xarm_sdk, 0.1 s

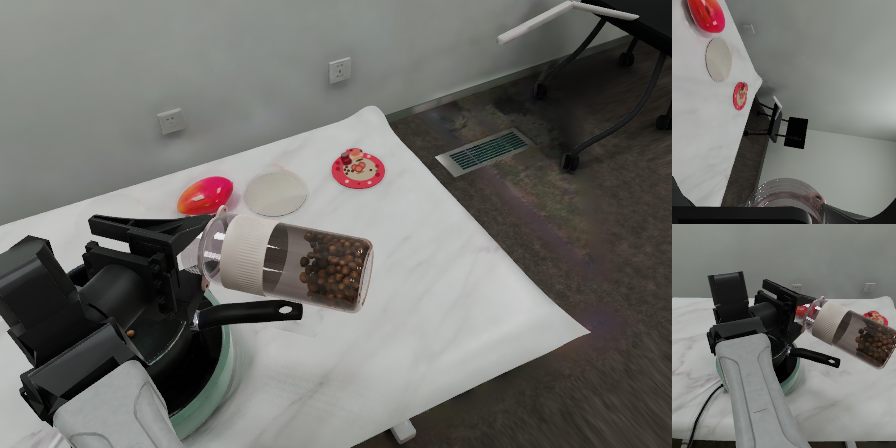R 185 241 285, 89 40 -23, 20 13 97, 60. Camera 1 -122 745, 49 45 -74, 67 -74 0
arm.set_servo_cartesian([185.0, 240.7, 285.3, 103.5, 2.0, 114.8])
arm.set_gripper_position(689)

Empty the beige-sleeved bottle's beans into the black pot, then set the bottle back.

arm.set_servo_cartesian([203.7, 224.3, 278.4, 103.0, -10.9, 114.9])
arm.set_gripper_position(218)
